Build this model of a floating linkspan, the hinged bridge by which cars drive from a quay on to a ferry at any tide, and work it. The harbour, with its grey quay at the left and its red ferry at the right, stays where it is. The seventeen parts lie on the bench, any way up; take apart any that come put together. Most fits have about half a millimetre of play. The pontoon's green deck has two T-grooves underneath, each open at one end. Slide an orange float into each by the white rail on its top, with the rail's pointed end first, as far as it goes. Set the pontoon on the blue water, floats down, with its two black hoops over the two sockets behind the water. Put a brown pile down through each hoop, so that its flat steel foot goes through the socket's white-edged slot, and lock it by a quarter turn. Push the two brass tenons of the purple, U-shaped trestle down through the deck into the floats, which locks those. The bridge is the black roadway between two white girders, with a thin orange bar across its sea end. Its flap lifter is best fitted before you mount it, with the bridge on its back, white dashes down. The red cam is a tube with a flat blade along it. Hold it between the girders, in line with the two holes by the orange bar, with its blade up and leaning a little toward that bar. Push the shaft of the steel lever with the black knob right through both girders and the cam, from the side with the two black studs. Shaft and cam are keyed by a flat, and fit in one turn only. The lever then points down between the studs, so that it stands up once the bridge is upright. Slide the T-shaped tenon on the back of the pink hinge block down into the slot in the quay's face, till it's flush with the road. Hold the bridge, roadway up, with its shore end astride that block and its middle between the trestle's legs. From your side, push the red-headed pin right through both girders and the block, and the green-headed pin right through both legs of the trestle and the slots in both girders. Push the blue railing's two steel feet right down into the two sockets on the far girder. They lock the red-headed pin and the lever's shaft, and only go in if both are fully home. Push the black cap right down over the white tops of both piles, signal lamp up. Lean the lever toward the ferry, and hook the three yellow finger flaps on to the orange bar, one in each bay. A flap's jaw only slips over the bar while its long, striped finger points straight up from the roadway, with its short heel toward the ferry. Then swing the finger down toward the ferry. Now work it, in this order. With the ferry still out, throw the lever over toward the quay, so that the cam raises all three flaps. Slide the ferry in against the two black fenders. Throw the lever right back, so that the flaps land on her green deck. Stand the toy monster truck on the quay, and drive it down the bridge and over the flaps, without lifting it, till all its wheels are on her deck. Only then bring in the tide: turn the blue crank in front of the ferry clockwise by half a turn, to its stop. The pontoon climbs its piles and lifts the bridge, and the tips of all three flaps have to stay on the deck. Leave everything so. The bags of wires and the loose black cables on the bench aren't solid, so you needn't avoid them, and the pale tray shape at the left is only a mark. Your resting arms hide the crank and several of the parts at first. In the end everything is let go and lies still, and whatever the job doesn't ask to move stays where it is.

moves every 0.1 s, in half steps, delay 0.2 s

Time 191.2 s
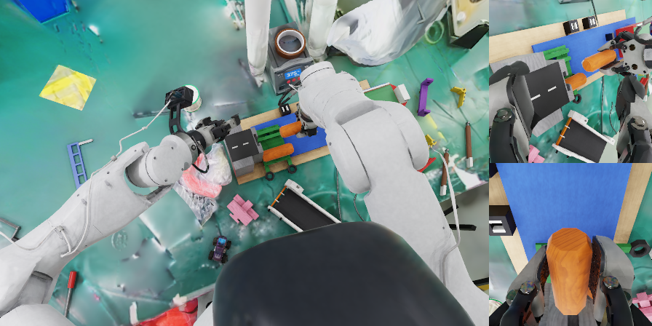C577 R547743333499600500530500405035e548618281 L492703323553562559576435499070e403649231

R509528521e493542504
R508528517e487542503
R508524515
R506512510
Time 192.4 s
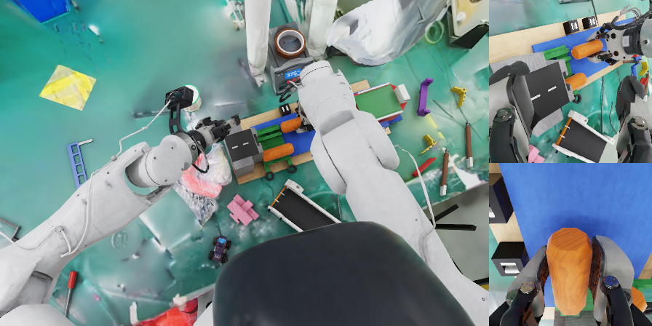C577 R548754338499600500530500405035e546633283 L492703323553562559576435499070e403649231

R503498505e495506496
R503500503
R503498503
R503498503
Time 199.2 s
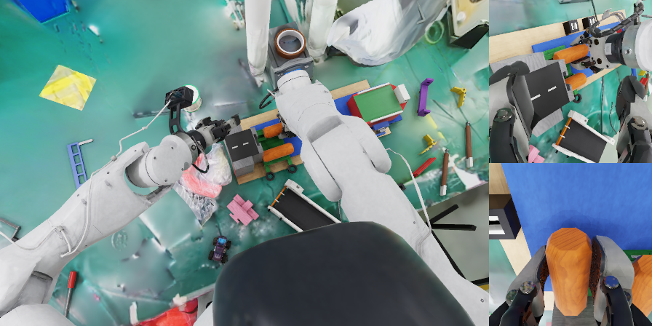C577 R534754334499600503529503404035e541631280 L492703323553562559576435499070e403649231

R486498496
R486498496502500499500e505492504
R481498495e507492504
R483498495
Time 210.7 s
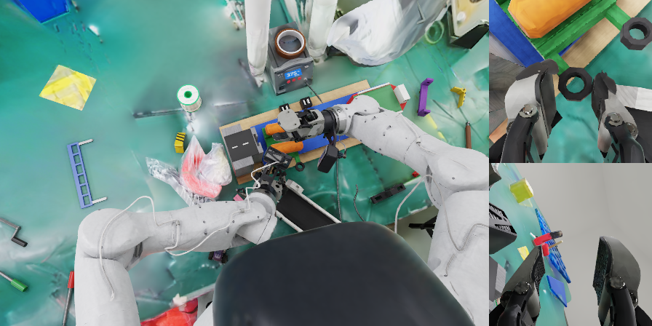C577 R521697314408471475518409538046e609667276 L527749301532570564589502454028e437667249

L512520503
L508518502
L506516502
L504516499
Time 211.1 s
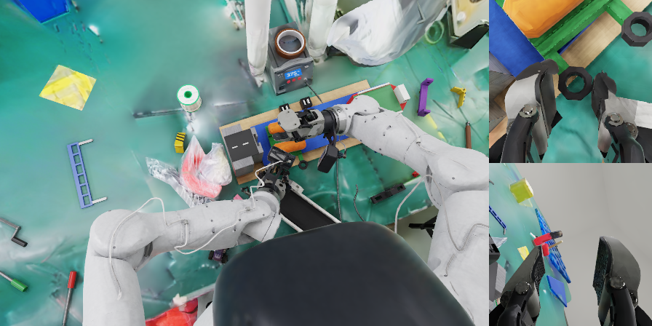C577 R521697314408471475518409538046e609667276 L530752302532570564589502454028e441670249

L502510499
L502510499
L502512499
L501514498
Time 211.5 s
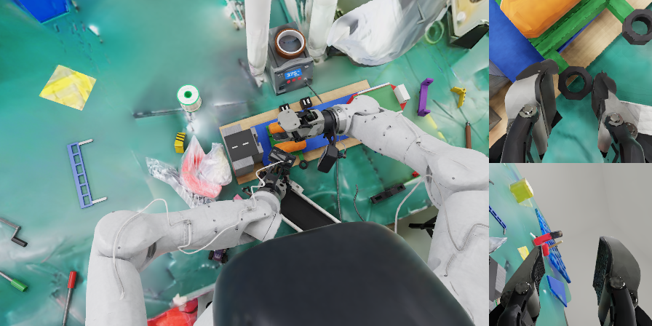C577 R521697314408471475518409538046e609667276 L530754302532570564589502454028e442671248

L501510496
L501506498
L501504498
L501504498
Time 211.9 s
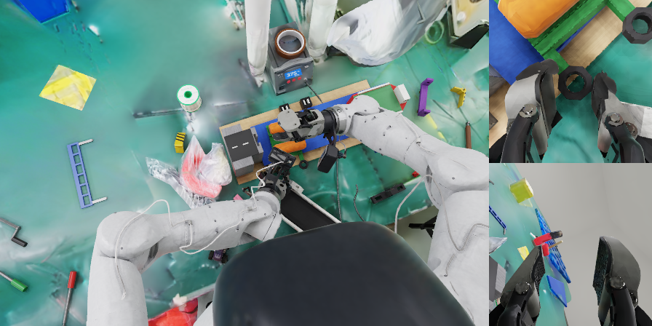C577 R521697314408471475518409538046e609667276 L530755302532570564589502454028e442672248

L501502498
L501502498
L501502498
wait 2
L501500498498500499520
L501500498498500499520
L501500498500500500517
hold
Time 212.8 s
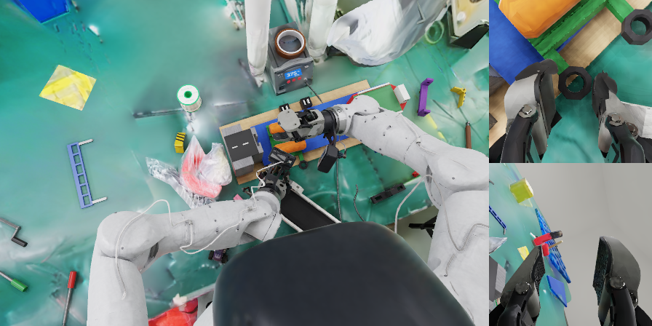C577 R521697314408471475518409538046e609667276 L530756302532571563589502454043e443672248

hold
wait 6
R517476505487498503500 L495494495
R534452511474496503500 L493486488
R537452510478498504500 L493486488
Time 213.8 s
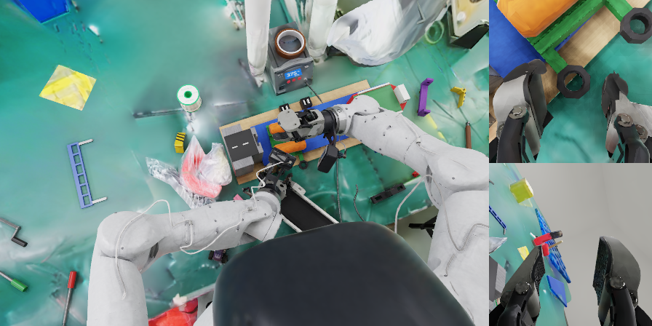C577 R522696315408470476518411542046e611667275 L530756301532571563589501454046e442671248

R541450511473498507500 L487472480
R546444513465496507500 L480458468
R555446517462496508500 L487470478
R556452515462496508500 L496488493
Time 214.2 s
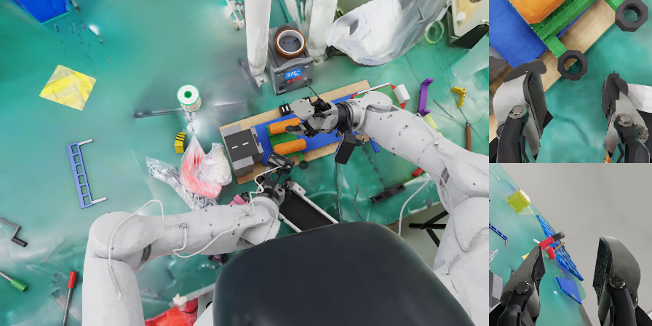C577 R530685318409463481519423560046e617666271 L528750296531571563589502454046e439670248

R556464515462498508500 L497498503
R556472515463496506500 L497498503
R556482515463496506500 L499498504
R555490517461498508500 L499500504
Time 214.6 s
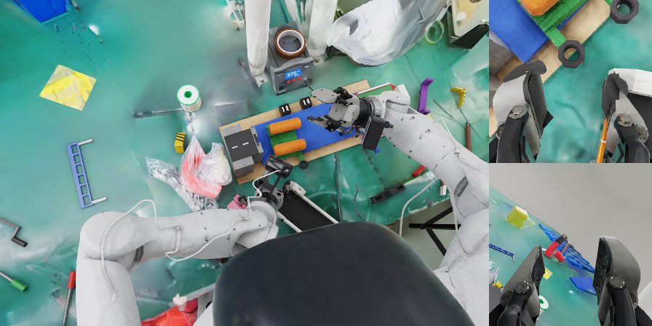C577 R540678322411455489520441578046e623667265 L527749295532571563589501454046e436669248

R555502517461498508500
R554508515463496506500
R553518517465498507500
R546522515469498506500
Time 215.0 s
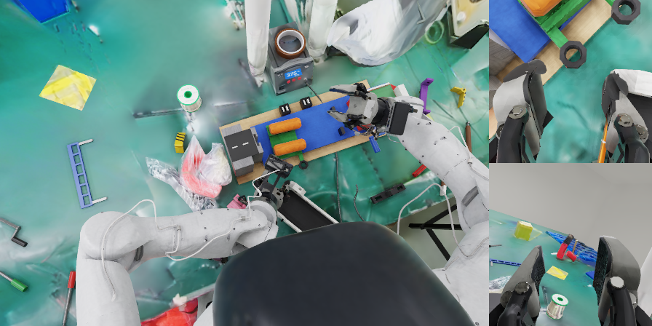C577 R553676326414450501519469593046e627671259 L527749295532571563589501454046e436669248

R534520511476498506500
R528516510482500505500 Le496508493
R523516508484500504500e495516486 Le496508493
R517516505487500503500
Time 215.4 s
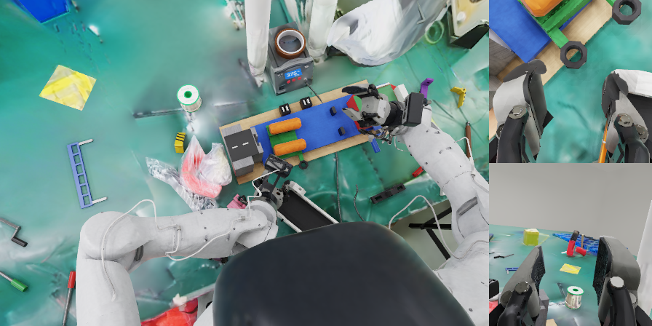C577 R561680329415448509518487597046e627677254 L527749296532570564588502453046e436669248

R514512504491500502500
R510510503493500502500
R510508503493500502500
R510510503493498502500
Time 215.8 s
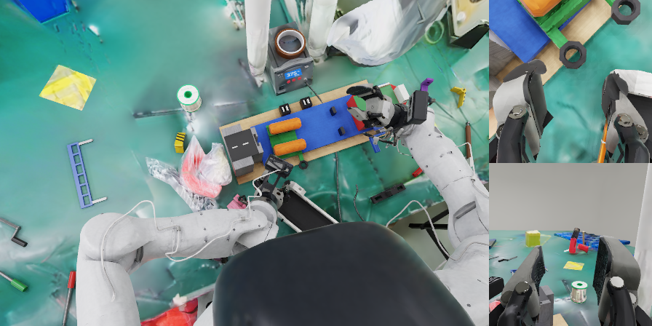C577 R564682330415448513518495598046e626679252 L527749295532570563589502454046e436669247

R510510503493498502500
R508510502493498502500
R504504501
hold
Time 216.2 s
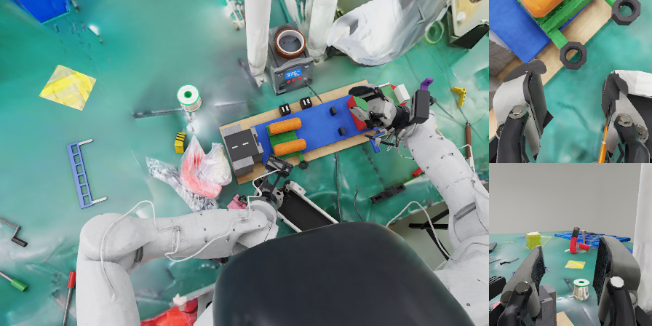C577 R565684331416448516519500598046e626679251 L527749295532570563589502454046e436670247

hold
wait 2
R500500500500500500500 L516466517498514499500
L534434534495526496500
L536416551499532498500
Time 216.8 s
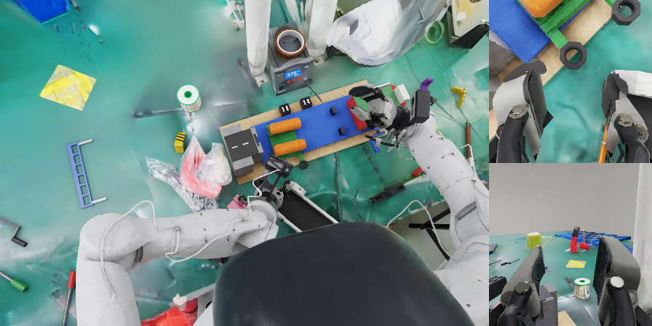C577 R565684331416448516519501598046e627678252 L529748295534572560587500450046e436666249

L532422548498534499500
L525438546497534503500
L519452545498534506500
L510468540498534508505e511466513
